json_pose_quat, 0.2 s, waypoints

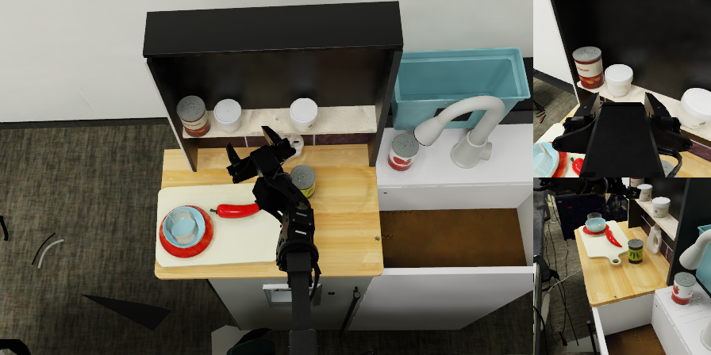R 373 80 177, 83 44 -34, 47 -88 1, 54. Camera -1 0 937, 39 7 -92, 1 -100 -7
{"arm": {"position": [0.373, 0.080, 0.177], "rotation": [0.134, -0.794, -0.200, -0.558], "gripper": 0.054}}

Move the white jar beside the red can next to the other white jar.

{"arm": {"position": [0.380, 0.086, 0.183], "rotation": [0.132, -0.795, -0.200, -0.558], "gripper": 0.056}}
